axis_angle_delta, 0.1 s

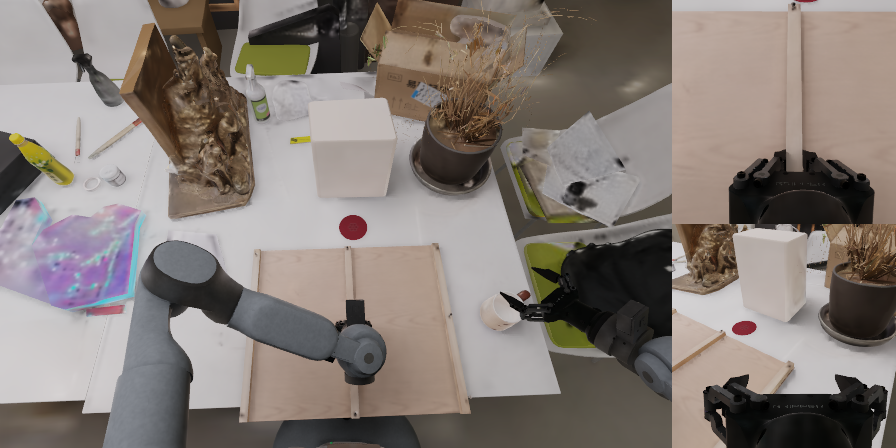R 411 -379 229, 69 49 -53, 58 -82 0, 102. L 353 -6 27, 38 3 -93, 4 -100 -1, 20. Camera 151 16 1000, 46 2 -89, 2 -100 -2

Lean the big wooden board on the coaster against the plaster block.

right position: 0.0 0.0 0.0
left position: 0.8 -0.2 3.0; rotation: -0.65 -0.73 -0.21 1.1; gripper: 0.0
